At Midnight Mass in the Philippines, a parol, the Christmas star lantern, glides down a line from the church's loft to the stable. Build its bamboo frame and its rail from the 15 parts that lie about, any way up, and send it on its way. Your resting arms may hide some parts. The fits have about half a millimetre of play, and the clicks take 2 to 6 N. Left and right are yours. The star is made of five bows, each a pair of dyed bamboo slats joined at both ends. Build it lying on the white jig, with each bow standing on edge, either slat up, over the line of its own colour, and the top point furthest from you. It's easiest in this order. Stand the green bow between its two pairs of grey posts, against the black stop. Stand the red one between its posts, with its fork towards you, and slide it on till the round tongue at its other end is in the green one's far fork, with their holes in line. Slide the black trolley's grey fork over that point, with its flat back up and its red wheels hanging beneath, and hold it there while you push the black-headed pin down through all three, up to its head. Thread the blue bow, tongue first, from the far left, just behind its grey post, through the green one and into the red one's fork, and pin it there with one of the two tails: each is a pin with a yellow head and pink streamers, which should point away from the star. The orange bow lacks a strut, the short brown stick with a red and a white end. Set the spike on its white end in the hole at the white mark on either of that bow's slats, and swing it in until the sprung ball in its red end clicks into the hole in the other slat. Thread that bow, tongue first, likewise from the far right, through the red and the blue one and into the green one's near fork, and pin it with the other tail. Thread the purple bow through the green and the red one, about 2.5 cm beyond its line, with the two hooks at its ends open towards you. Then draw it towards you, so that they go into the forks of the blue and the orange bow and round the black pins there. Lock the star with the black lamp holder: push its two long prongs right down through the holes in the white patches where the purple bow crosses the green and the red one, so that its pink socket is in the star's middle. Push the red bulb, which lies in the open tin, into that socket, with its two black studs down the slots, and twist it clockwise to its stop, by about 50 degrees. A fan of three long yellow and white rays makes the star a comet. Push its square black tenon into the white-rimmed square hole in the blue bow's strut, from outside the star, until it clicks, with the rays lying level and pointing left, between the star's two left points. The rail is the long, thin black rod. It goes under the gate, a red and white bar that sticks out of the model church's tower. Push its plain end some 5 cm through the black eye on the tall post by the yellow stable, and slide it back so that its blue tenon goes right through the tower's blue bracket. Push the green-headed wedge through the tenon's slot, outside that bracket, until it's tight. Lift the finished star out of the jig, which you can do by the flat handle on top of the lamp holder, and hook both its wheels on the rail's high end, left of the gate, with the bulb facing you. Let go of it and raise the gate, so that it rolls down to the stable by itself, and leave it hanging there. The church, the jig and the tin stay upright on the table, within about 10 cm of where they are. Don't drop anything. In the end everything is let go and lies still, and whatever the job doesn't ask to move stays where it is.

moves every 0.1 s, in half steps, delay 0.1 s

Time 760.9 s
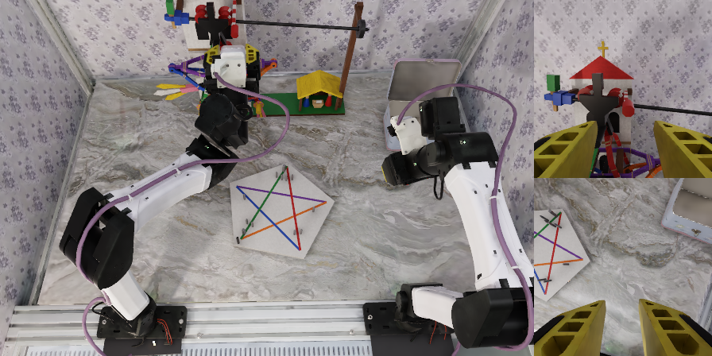C561 R565687356488591539595500530030 L477640401498475597600500503051

L501504501
hold
hold
hold
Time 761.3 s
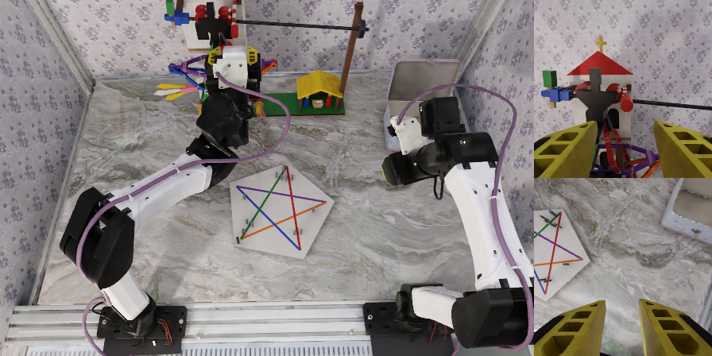C561 R565687356488591539595500530030 L478640402498477597600501502051

hold
L500496500
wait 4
L502494517500502500484
L504494531500502500484
L507498537499504501491
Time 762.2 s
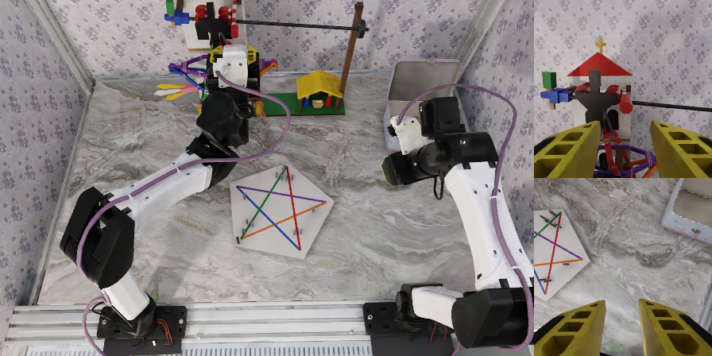C561 R565687356488591539595500530030 L479638403498475597600500501037

L504508537
L500512535496502504500
L499508531
L499508525
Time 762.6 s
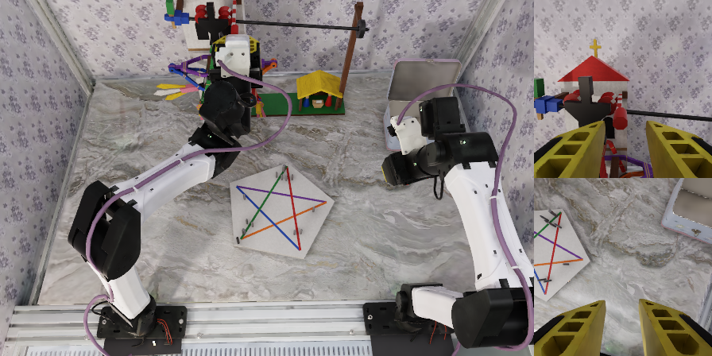C561 R565687356488591539595500530030 L479637407500476597600500501036

L496508522
L496506522
L495504524499498501500
L493504525
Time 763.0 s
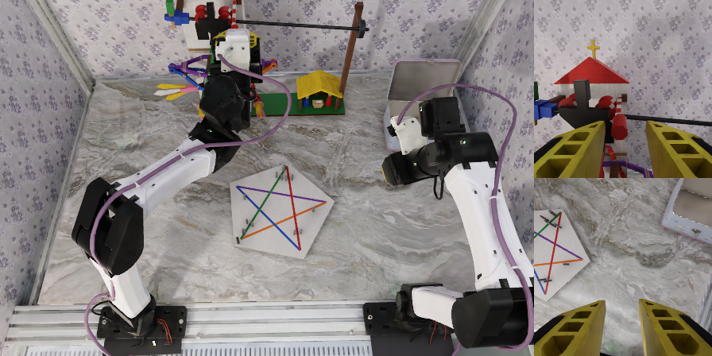C561 R565687356488591539595500530030 L479636410500475597600500500036

L494508520
L494512514
L495512510
L497512508
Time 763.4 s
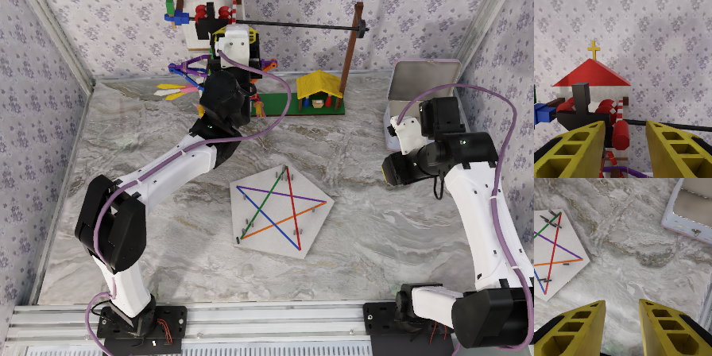C561 R565687356488591539595500530030 L479636411499475597600500501036

L497512508
L497512508
L497510508
L498508507
L500504503
hold
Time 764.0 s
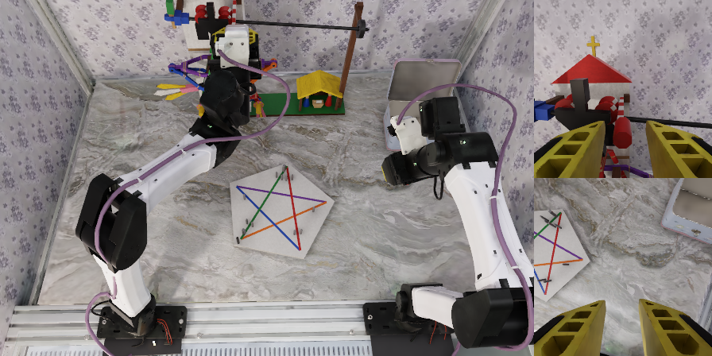C561 R565687356488591539595500530030 L479638412499477597600501501036

hold
hold
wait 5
L497498500500498500486
L496498501500498500486
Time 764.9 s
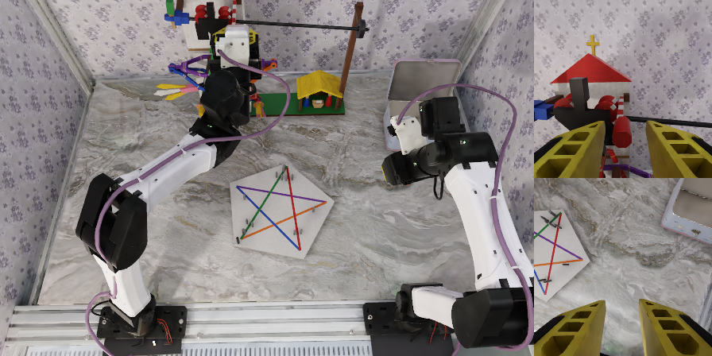C561 R565687356488591539595500530030 L479638412499477597600501501030

L494498503500498500492
L494500503
L494502503
L494502503
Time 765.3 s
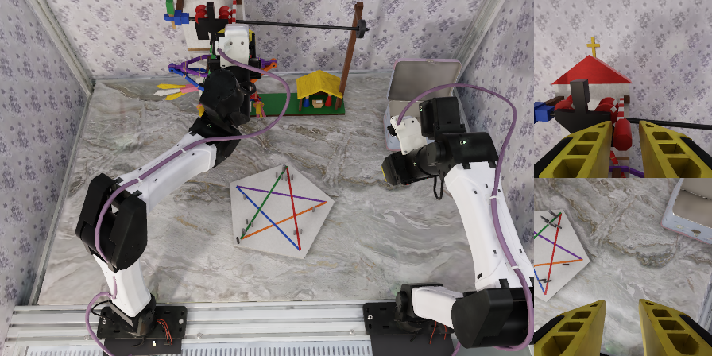C561 R565687356488591539595500530030 L478637412499476597600501501023

L494504503
L496502501
L497502500
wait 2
L500502500500498500487
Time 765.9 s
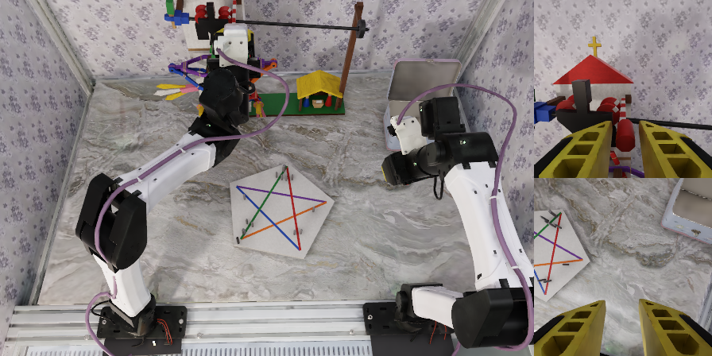C561 R565687356488591539595500530030 L478637413499476597600501502023

L500502500500498500487
L499502499500498500493
hold
hold
